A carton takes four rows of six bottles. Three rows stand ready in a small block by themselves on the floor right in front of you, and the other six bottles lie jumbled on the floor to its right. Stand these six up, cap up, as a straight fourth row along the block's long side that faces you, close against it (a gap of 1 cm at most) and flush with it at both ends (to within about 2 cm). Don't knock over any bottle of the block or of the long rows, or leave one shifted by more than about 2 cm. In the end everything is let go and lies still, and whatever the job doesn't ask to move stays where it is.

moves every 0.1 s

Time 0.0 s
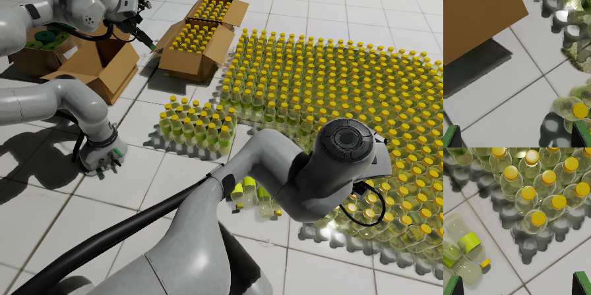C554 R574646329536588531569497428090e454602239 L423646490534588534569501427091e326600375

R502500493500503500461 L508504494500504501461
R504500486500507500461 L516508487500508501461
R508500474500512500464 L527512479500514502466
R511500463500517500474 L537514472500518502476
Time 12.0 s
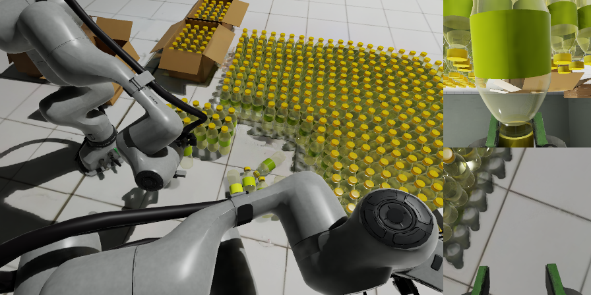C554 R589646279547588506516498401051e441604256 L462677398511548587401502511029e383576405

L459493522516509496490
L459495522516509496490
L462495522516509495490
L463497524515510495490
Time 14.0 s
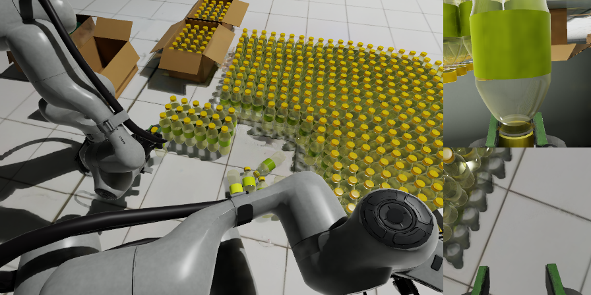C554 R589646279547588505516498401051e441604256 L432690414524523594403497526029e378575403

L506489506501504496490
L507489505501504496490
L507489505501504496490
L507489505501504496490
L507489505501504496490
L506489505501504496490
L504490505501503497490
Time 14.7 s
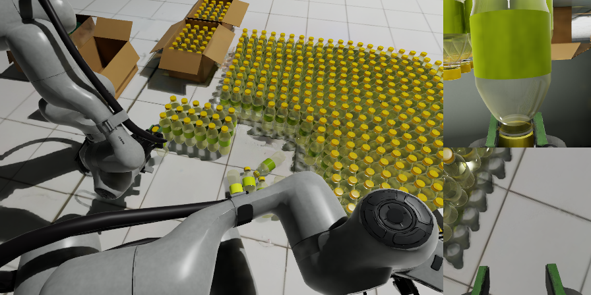C554 R589646279547588506516498401051e441604256 L433689414527522594404498528029e378575404

L502491505501502497490
L501492504
L501493504
L501493503
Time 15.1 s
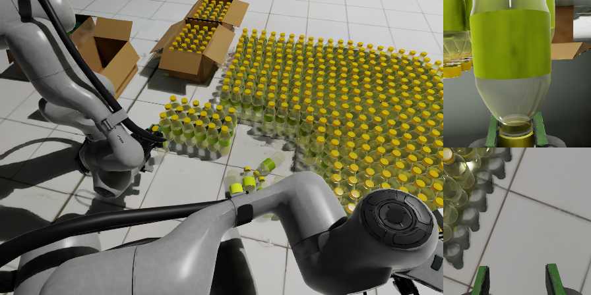C554 R589646279547588506516498401051e441604256 L433689415527522594404499528029e377575404

L501493503
L501493503
L501493503
L501493503
L501494502
L500494502
L500495501
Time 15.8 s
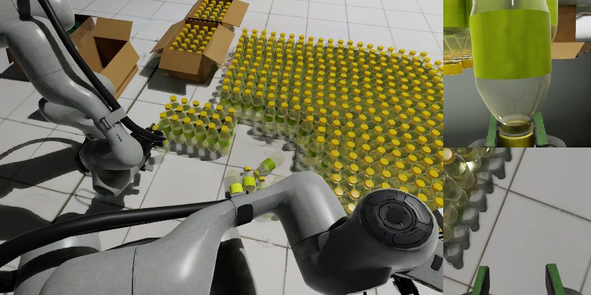C554 R589646279547588506516498401051e441604256 L434688415528522593404500529029e376575405

L500496501
L500497500
L500497500
L500497500
L500497500
L496502514501500501490
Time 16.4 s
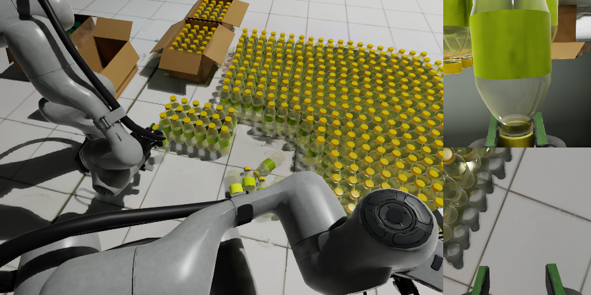C554 R589646279547588506516497401051e441604256 L434688415529522593404500529029e376575406

L493506528501500502490
L493508531
L492513536500499503490
L493518537498498503490
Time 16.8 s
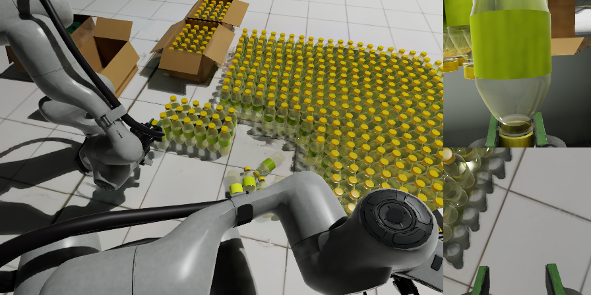C554 R589646279547588506516497401051e441604256 L432689424529519594405498530029e375574408

L494521532497498503490
L495523526497498502490
L497523516497499501490
L499523509
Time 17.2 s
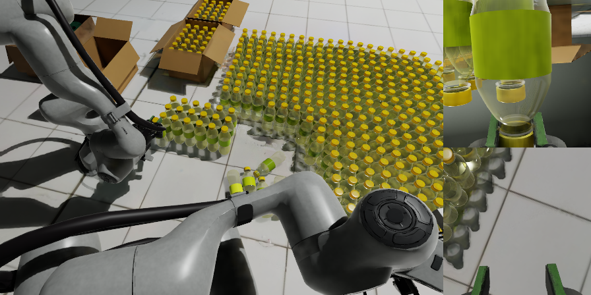C554 R589646279547588506516497401051e441604256 L430694431529521594405497530029e375574409

L500521505
L501521503
L501518503
L501516503500497502490
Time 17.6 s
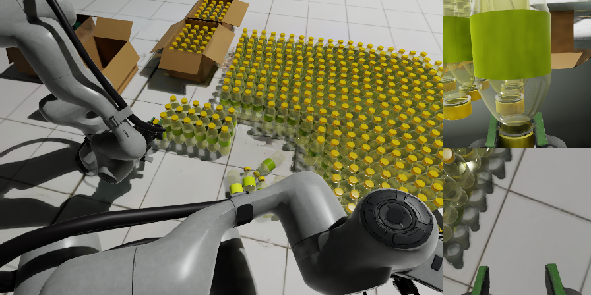C554 R589646279547588506516497401051e441604256 L430697431530521593405498531029e377575407

L501513502500497502523
L502511501500497501523
L503510501499497501523
L502509500499497501514
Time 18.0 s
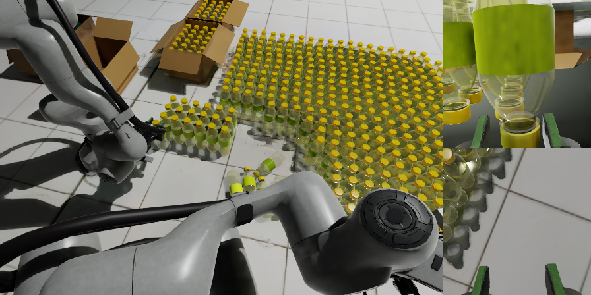C554 R589646279547588506516497401051e441604256 L430698432530521593405497531051e378575406

L502509500499497501500
L502509500499497501500
L501509500499497501500
L501509500499497501500
L501509500499497501500
L501509500499497501500
L501509500499497502500
L501509500499497502500
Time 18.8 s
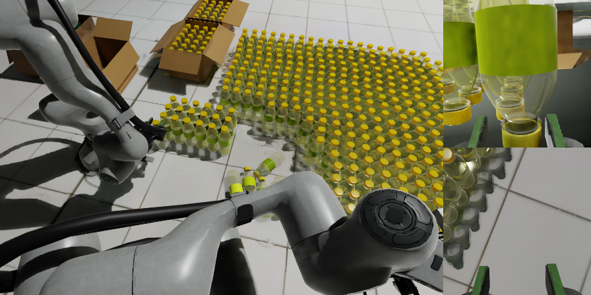C554 R589646279547588506516497401051e441604256 L430698432529521593405498530053e379575406

L502499495
L502488489
L509470480
L514454474498499502500
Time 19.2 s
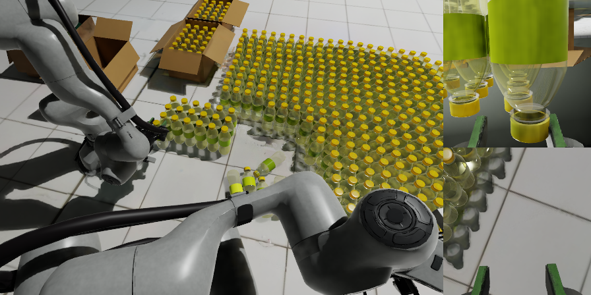C554 R589646279547588506516497401052e441604256 L433695429529520594404498529053e378575407

L521444469491497504500
L525440468484496506500
L530441469478494508500
L534443473474493509500
